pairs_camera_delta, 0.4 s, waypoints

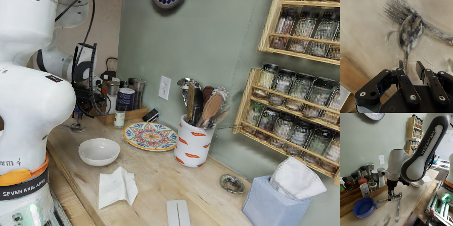R -436 13 1012, -32 82 48, -93 -17 -31, 32. Camera 495, 17 -91 -37

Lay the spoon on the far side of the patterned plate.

position x=-2 y=+21 z=+10 rotation rx=-0.1 ry=+0.1 rz=+0.0 grip=+1
